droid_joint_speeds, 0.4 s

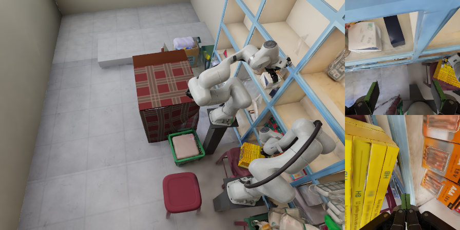R joints 32 52 15 -124 -87 138 43, 335 -25 -280, 37 -35 -86, 92 -1 40, 0. L joints 9 -87 7 -165 3 106 13, 246 369 291, 48 4 -88, 0 -100 -4, 88. Camera -555 -489 1264, 5 53 -85, 100 -9 0

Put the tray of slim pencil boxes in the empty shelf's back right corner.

[-0.02, 0.11, 0.05, 0.12, 0.21, -0.06, -0.20, 1.00, 0.00, 0.00, 0.00, 0.00, 0.00, 0.00, 0.00, 0.00]
